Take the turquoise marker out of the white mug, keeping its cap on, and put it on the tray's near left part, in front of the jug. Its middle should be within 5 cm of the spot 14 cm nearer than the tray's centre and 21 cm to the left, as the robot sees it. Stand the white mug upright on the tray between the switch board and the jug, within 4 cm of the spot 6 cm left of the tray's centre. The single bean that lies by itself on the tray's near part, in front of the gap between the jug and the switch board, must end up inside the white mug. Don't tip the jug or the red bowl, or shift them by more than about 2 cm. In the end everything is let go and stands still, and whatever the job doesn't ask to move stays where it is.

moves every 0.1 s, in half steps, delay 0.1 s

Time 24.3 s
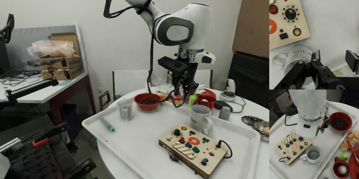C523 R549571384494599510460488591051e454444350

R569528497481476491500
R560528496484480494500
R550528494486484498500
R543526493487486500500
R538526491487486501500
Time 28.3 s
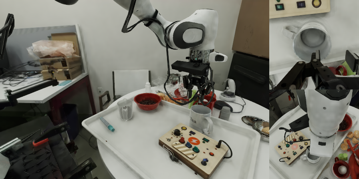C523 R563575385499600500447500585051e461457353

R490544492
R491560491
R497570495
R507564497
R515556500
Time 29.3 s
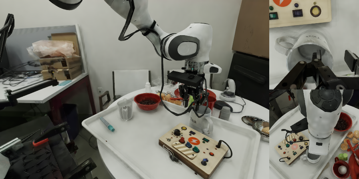C523 R559585383498600498447501585043e461461354

R523514507503502497462
R522514505503500497471
R519512502501500497480
R512510503501500497489
R503508501500500500494
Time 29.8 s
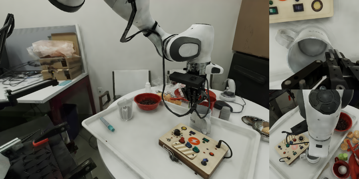C523 R562586383500600500447500585006e462462353

R497508499500500500495
R497508499498500501495
R497508499
R497508499
R497508497
R497508497
R497478499
R497450499
R498420501
R498394501
R492402502
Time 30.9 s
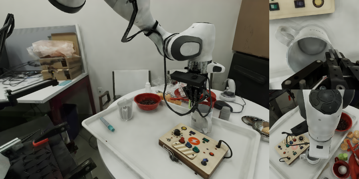C523 R564583384501600500447501585005e462462353

R487420500
R480444496
R480462490
R479470488
R479470488
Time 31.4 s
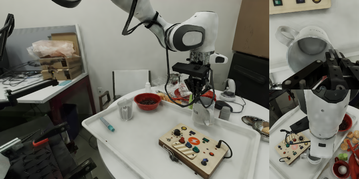C523 R565576385501600501447499585005e461458353

R482470489
R482474491
R486480493
R491492495
R497500497
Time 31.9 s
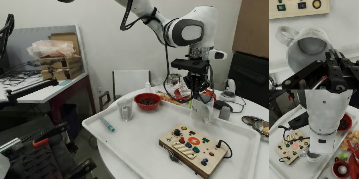C523 R562572384500600500447500585005e459455353

R502506499
R504506500
R505506502
R506504504
R506504504
R506504504
R506504504
R506504504
R506504504
R506504504
R506504504
R506504504
R506504504
R506502504
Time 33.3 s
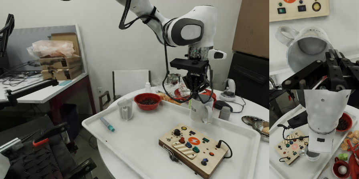C523 R562572384499600499447500585005e459455353

R505502502
hold
hold
hold
R475498514
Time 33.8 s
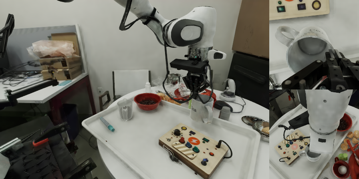C523 R562573384500600499447501585005e458455354

R449498528
R435498537
R412500538
R397498534
R396494524
R390490514
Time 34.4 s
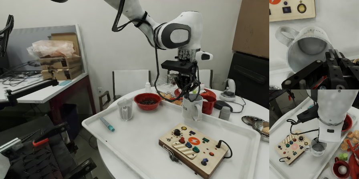C523 R554575392501600498446502584005e453454357

R386488506504504505495
R394488499506504504495
R387490493506504504495
R382492488506504504495
R377494486504504505495
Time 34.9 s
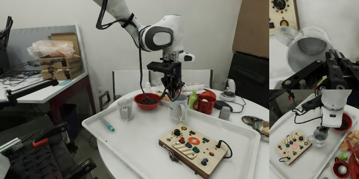C523 R537577396501600498446503584005e443448360

R372494486504502505495
R370494485504502505495
R373494484506502504495
R403490481506504504495
R416498480506504504495
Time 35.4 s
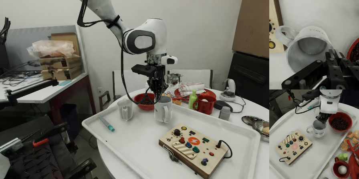C523 R522579397501600497446503584005e435443360

R426502479506504504495
R432508481506504504495
R441512481503502503495
R450512483
R459510484
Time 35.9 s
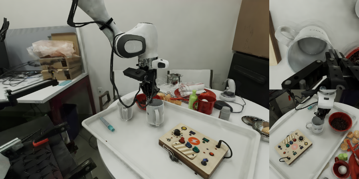C523 R513582396501600498446502584005e431441360

R466508485
R473510484
R477512484
R481516482
R484516483
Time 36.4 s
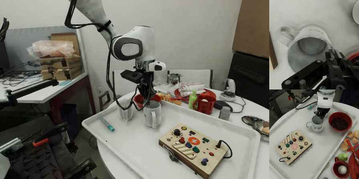C523 R510584396501600498447502585005e431441361

R485512483
R487508482
R488504484
R489500485
R489500485
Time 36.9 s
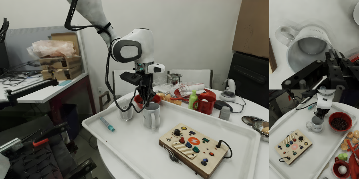C523 R509586396501600498447502585005e431442361

R489500485
R489500485
R490498487
R490498487
R489498490
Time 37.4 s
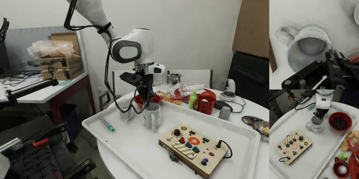C523 R509586395501600499447501585005e431442361

R491498495
R493498499
R496498502
hold
R500498504
